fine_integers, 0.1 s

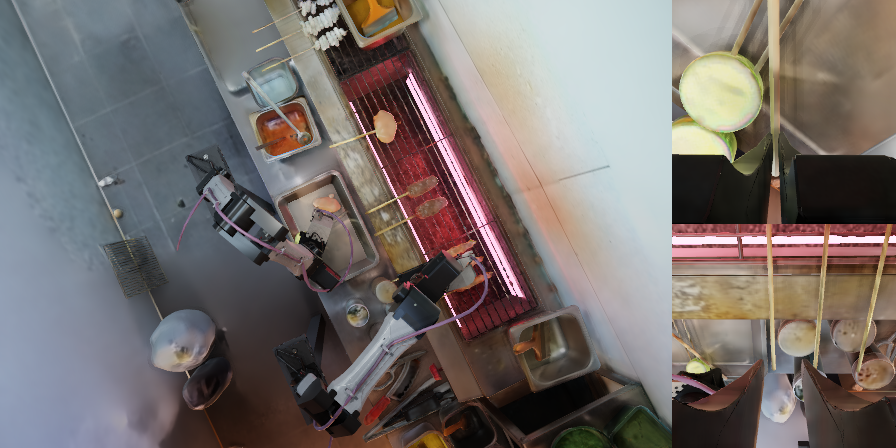R 355 -146 305, 35 2 -94, 1 -100 -2, 27. L 141 19 40, 19 21 -96, 71 -70 -1, 4. Camera 221 12 1364, 2 4 -100, 91 -42 0
35485,-14597,30513,-30736,-128,-5561,2706,14139,1865,4029,-27607,-11481,-4000,389

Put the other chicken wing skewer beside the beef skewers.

28638,-18341,33103,-28442,669,-6421,2736,14157,1825,4716,-27621,-11472,-4000,0
